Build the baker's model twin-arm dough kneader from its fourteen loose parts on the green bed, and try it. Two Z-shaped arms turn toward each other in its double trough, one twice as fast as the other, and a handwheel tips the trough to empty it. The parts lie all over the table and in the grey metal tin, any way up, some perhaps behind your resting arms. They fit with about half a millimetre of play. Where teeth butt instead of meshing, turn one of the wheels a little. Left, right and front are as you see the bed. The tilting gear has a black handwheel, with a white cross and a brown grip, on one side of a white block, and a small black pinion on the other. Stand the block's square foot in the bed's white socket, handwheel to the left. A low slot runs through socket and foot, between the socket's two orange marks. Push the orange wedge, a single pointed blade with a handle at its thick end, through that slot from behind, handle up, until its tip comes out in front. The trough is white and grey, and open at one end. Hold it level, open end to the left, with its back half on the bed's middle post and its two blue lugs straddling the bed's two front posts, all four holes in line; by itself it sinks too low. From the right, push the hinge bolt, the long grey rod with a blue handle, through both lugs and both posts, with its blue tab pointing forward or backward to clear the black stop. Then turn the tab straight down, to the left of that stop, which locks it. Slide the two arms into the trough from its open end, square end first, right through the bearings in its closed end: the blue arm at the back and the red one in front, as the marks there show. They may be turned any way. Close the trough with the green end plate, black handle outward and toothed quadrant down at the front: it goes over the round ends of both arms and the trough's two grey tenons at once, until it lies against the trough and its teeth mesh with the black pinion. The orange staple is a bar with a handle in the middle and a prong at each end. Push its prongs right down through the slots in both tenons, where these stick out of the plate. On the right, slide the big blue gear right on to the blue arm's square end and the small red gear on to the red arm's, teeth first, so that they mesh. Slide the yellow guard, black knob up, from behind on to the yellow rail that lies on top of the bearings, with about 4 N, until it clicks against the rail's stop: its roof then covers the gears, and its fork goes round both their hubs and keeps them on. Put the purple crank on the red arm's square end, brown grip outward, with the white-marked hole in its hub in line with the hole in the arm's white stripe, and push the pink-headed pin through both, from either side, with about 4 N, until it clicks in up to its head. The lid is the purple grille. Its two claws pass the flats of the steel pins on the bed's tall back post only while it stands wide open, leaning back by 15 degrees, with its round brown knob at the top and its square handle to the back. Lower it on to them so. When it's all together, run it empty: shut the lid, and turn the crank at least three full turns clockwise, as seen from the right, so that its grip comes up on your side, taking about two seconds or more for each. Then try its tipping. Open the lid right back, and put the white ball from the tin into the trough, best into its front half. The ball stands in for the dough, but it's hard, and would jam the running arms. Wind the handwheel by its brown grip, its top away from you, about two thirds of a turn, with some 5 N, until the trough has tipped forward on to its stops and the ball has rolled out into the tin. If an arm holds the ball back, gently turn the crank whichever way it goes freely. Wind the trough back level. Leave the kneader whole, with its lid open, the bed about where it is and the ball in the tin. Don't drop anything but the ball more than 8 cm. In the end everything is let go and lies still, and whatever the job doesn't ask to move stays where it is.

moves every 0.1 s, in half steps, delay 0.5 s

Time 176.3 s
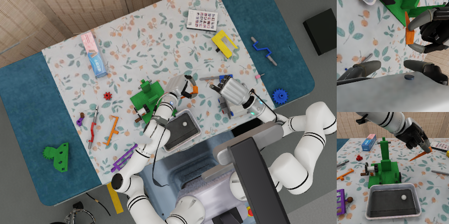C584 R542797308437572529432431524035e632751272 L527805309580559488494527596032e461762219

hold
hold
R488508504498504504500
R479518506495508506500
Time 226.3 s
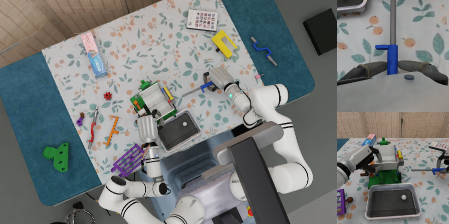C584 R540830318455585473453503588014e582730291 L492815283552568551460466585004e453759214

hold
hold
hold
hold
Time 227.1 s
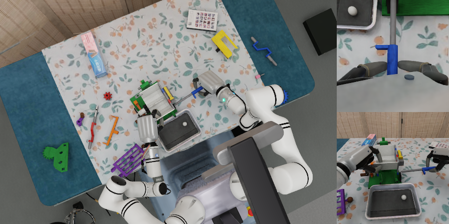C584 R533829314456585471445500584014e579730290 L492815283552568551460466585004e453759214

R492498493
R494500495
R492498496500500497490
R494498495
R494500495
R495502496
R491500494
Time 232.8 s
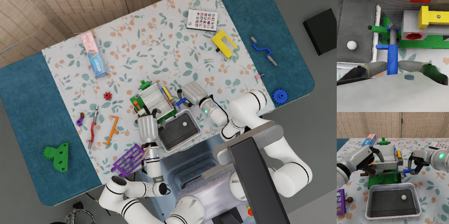C584 R516829301458586470444502583014e566731285 L493815283552568551461466585029e453759214

R491500494
R494500495
R491500494
R488500491
R487500490
R487500490
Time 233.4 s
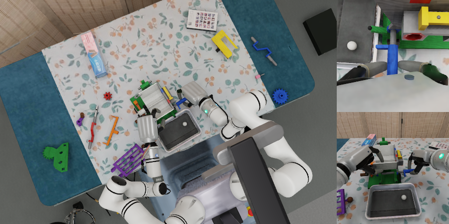C584 R515829301458586470445502583014e565731285 L492815283552568552461465585029e453759213

R490500493
R488500491
R486500491
R500500500
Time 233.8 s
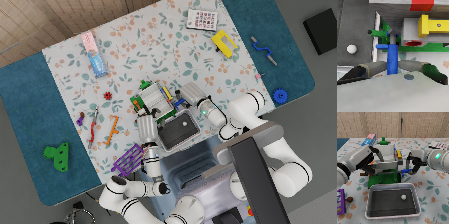C584 R513829300458586470445502584014e564731284 L492815283552568552461465585029e453759213

R500500500
hold
hold
hold
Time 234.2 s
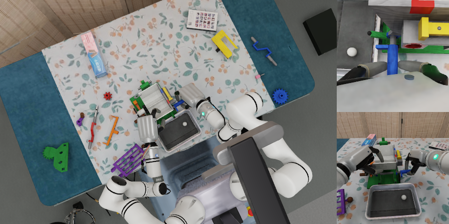C584 R512829299458586470445502584014e563731284 L492815283552568552461465585029e453759213

hold
R496502498500504500490
R494502495500508500490
R491502494500506500490
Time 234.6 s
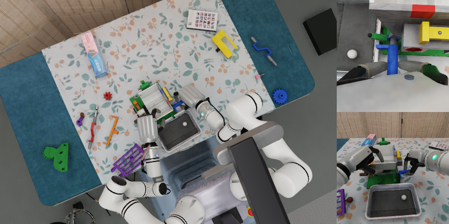C584 R512829298458586470445502583014e563732283 L492815283552568552461465585029e453759213

R495502496
R495500496
R495500496
R496502498
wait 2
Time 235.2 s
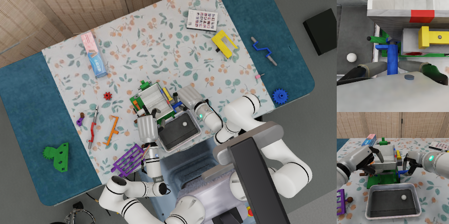C584 R510829297457586472447502585014e561733282 L492815283552568552461465585029e453759213

hold
R500500500510500507490
R497502500520500513490
R499502498525500516490
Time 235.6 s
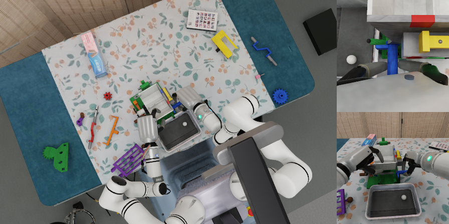C584 R510829297457586472447502585014e560734281 L492815283552568552461465585029e453759213

R499502498525500516490
R499502498514500509490
hold
hold
hold
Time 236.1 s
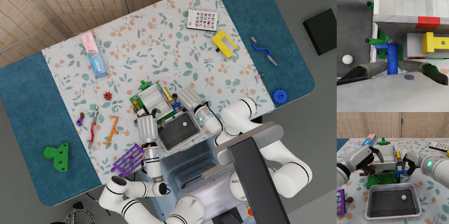C584 R510829297451585481448489584014e560740280 L492815283552568552461465585029e453759213

R500502500500498500523
R500502500500498500523
R500502497498500501515
R504504499499500498505
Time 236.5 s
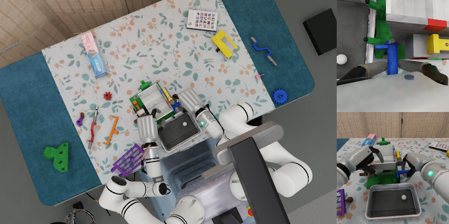C584 R509829297448584487449481584014e560747277 L492815283552568552461465585029e453759213

R504504499
R504504499
hold
hold
hold
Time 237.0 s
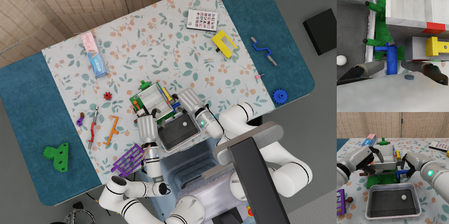C584 R509829297447584487448481583026e560747277 L492815283552568552461465585029e453759213

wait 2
R507488502 L491486492
R512478503 L481474482
R515470506 L472470479
R514470505 L473470478
R508482507487502500500 L446476465499496506500
R502494509472504496500 L419482453499492508500
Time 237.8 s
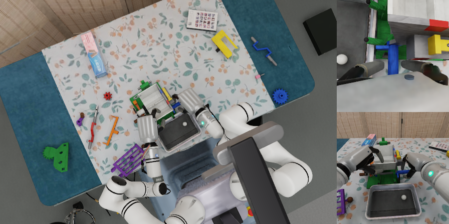C584 R511828297448584486448482583026e560745278 L492814282553568551461466585030e451757213

R501498512460504493500 L394486442497490512500
R502498513454504492500 L389482436498490514500
R504498515453506491500 L382482434499488516500
R504498515454506492500 L385482434498488514500
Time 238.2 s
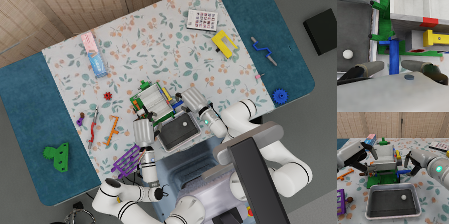C584 R513825298449584481449488585026e563737282 L484808276550569552460465585030e445752209

R499496516457504493500e545440513 L384482432498490514500e465450431
R502498516457504493500 L384482432498490514500e470450427
R502498513457506493500 L385486431496490515500
R504500512457506493500 L387484433496490515500
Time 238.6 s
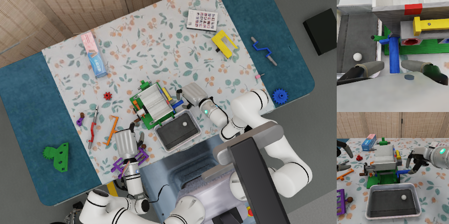C584 R514825299453578460451515586026e568724286 L465806265542573554457463582030e438745201

R501500512461504495500 L395486437496490515500
R501500512464504495500 L401486442498490514500
R499500506479502496500 L445492467499496508500
R500502497492500499500 L480498487
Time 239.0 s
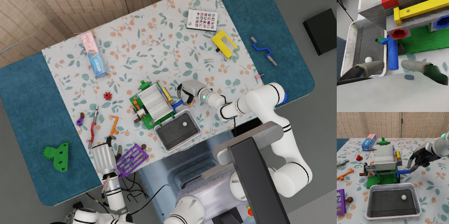C584 R515826302455563436457547577026e575714288 L439802250530577556454460579030e432736188

R498502494
hold
R497500500
R496500498
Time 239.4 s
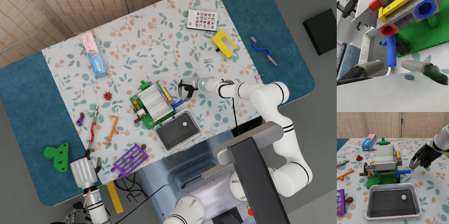C584 R516826305455551427460562568026e577714289 L424800241521579557453457577030e431731182

hold
hold
R495504494
R490508487
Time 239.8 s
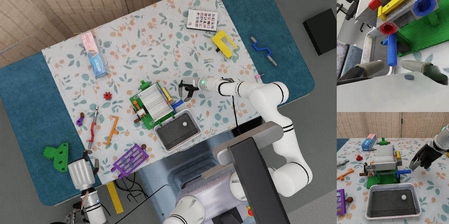C584 R516826304455550426460563567026e577715289 L424800241522579557454457578030e431731181

R490510483
R496508488
R498506491
R497506492
R494508489
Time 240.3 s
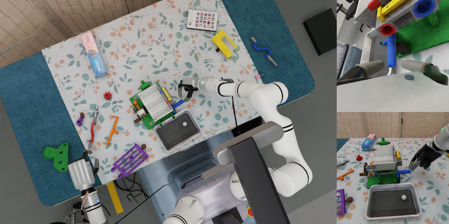C584 R515826303455550426460562567026e577715289 L424800241522579557454457578030e431731181

R496510488
R497508490
R501504494
hold
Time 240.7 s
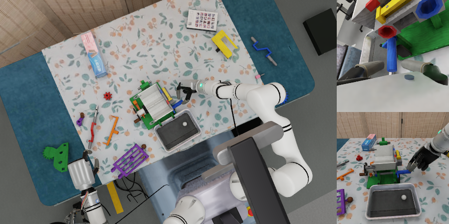C584 R513828301455550426459562567026e575716288 L424800241522580557454457578030e431731181

R502500499502500499471
R500500500502500499471
R500500500500500500489
R500500500500500500489
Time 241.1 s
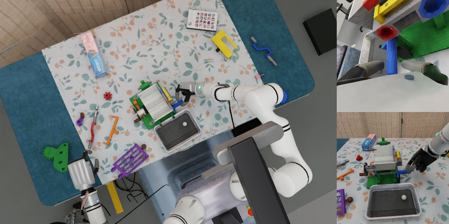C584 R513829299455550426459562567026e574716288 L424800241522580557454457578030e431731181

R500500500500500500489
hold
hold
hold
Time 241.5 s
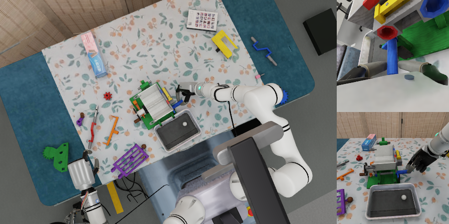C584 R513829299456551426460562567015e574716288 L424800241522580557454457578030e431731181

hold
R500500500509500506490
R498500501520500513490
R497500500525502516490
R498498501525502516490
R498498501525500516490
R498500501525500516490
R498500501525502516490
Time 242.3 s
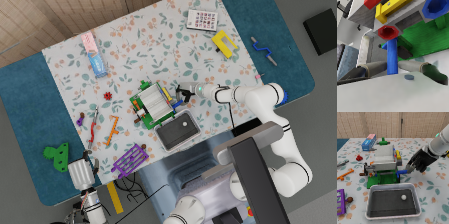C584 R513829299454554429457556571015e576718289 L424800241522580557454457578030e431731181

R500500500525502516490
R500500500525500516490
R500500500525500516490
R500500500525500516490
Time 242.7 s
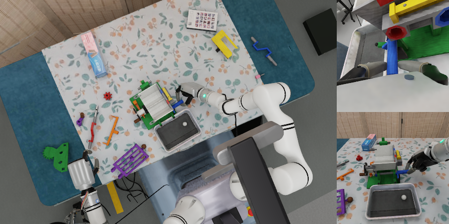C584 R513829299448560439452538579015e583724291 L424800241522580557454457578030e431731181

R500500500525500516490
R500500500526500515490
R500500500526502515490
R500500500524502515490
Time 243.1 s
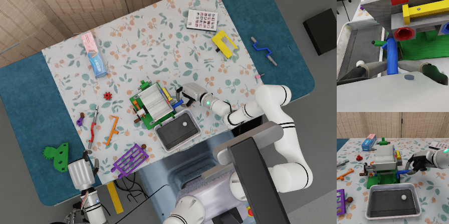C584 R513829299441564450449518584015e587734291 L424800241522580557454457578030e431731181

R500500500524500515490
R498500501525500516490
R500500500525500516490
R500500500526500515490
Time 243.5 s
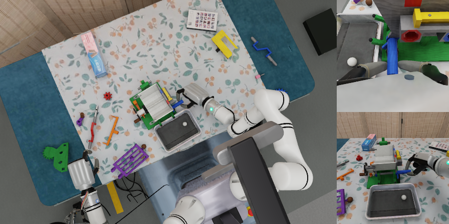C584 R513829299434565462448497585015e590746288 L424800241522580557454457578030e431731181

R500500500526500515490
R500500500525500516490
R500500500525500516490
R500500500526500515490
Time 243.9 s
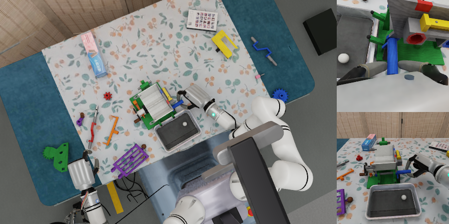C584 R513829299427563473449477583015e591758282 L424800241522580557454457578030e431731181

R500500500526500515490
R499500498516502508490
R499500498506502501490
hold
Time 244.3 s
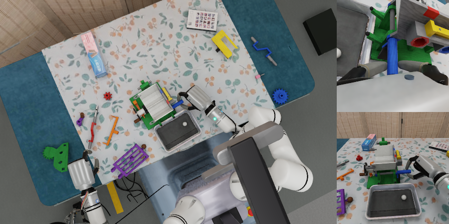C584 R513829299420558484453457577015e590768274 L424800241522580557454457578030e431731181

hold
hold
R499502498500500500537
R499502498500500500537
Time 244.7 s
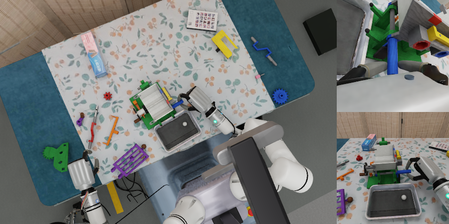C584 R513829299417555491456446572015e589776266 L424800241522580557454457578030e431731181

R500500500498500501526
R501500502500500500507
R501500502500500500505
R501500502500500500505
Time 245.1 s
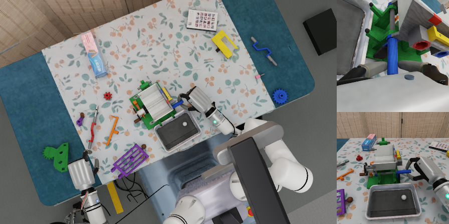C584 R513829299417555491456446572017e589776266 L424800241522580557454457578030e431731181

hold
hold
hold
hold
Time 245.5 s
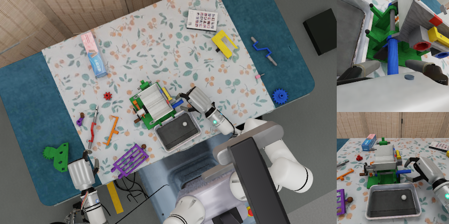C584 R513828299417555490456446572041e590775267 L425799242523580556453459578030e431724185

hold
R511494502 L520468530492500489494
R521488502 L543436560482498479494
R528482504 L562422596478500474500
R527482502 L571434607476500471500
R555492516493514498482 L575442616476502471500
R581504531485528496482 L575450616476502471500
R612510548478540494490e573484510 L574454612477500472500
R627510555477546492500e582478509 L574456607477500472500
R636510558475550494500 L571458607477500472500
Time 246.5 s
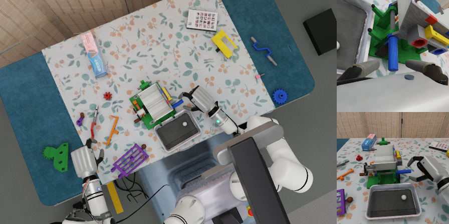C584 R517826300417555490456446572041e594773269 L435787257536582545447479582030e436706193

R636510558475550494500 L572458606478502474500
R636510558474550492500 L575458603478502471500
R636510558474550492500 L578460604478502471500
R635510556474550492500 L585468603477502472500
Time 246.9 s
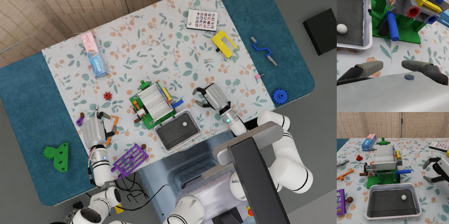C584 R537827308419558503473458587029e604769272 L449778279553579531445504583030e450684203

R635510556474550492500 L593476603475502474500
R635510556474550492500 L594488592476502475500
R635512556474548492500 L593498580479502478500
R632510556475548494500e536446508 L556508541486502488500
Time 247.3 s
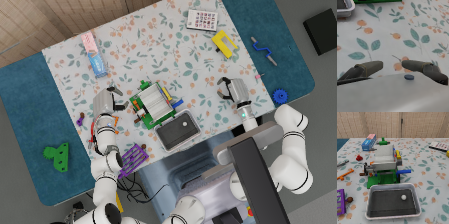C584 R564830319426564519504476597029e616762274 L462769301567571520448526581030e462679211

R632510556475550494500e528448507 L522508509495502496500
R632510556475550494500 L502506496
R631508557475548494500
R610504552479542496500
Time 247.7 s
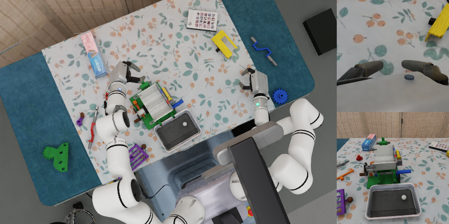C584 R592833331439573530536492593029e625752277 L479764321579561511454546576029e472683224

R593504547483538498500
R545504526490522500500
R510498510500508503500
R493502500
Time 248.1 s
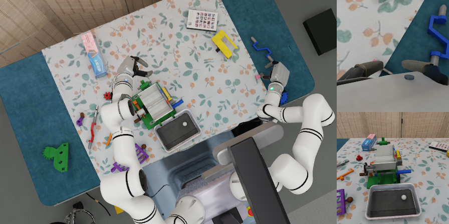C584 R619836341455583533565505576029e628743279 L482765322580560509455549575029e474687228

R497502500
hold
hold
R490514503502500496500
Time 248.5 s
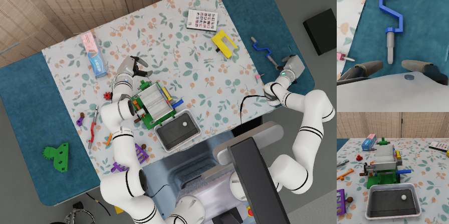C584 R631836347462586534577509563029e626740281 L482765322580560509455549575029e474687228

R485524506504500492500
R479528506504500492500
R488518504
R492514503
R494512505
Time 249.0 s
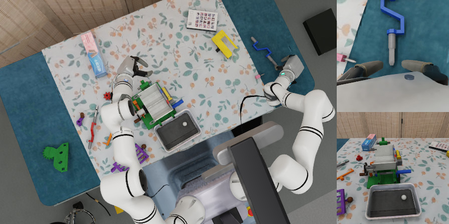C584 R632837347463586535577507563029e625741281 L482765322580560509455549575029e474686228

R491514504
R489514506
R491514504
R491514504
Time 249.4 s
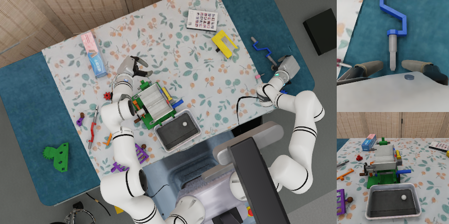C584 R629841348466587537578503563029e621747282 L482765322580560509455549575029e474686228

R492512503
R496508501
R497504500
R497502500500500500474
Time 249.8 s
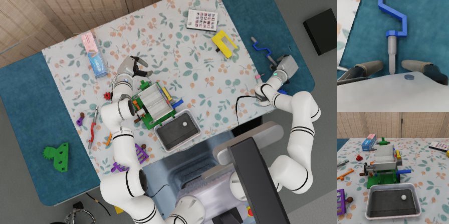C584 R628843350466587537578503563028e619749282 L482765322580560509455549575029e474686228

R497502500500500500474
R497500500500500500495
R499500498500500500495
R499500498500500500495
